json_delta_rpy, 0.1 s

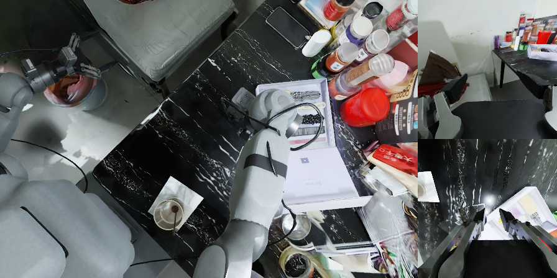R 526 -113 158, -1 4 -100, 99 16 -1, 34. L 417 349 150, 94 -22 -28, -23 -97 -1, 100. Camera 355 -130 1197, 7 7 -100, 70 -71 0

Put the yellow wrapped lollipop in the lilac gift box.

{"right": {"position": {"x": -8.4, "y": 12.2, "z": -1.1}, "rotation": {"roll": -0.1, "pitch": -0.2, "yaw": 0.5}, "grip": 0.35}}
